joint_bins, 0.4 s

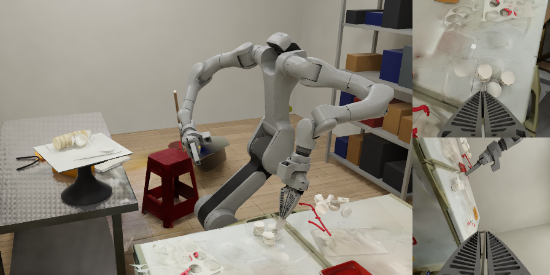R joints -20 -53 -114 -95 -28 27 -31, 419 92 187, 19 97 -13, 28 7 96, 12. L joints 158 46 -63 -130 -111 61 41, 221 504 105, 30 9 -95, 33 -94 2, 1. Camera 956 1687 911, -32 -88 -34, -94 34 0

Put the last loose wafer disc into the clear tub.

128 128 128 128 128 128 128 30 122 128 145 133 147 121 119 0
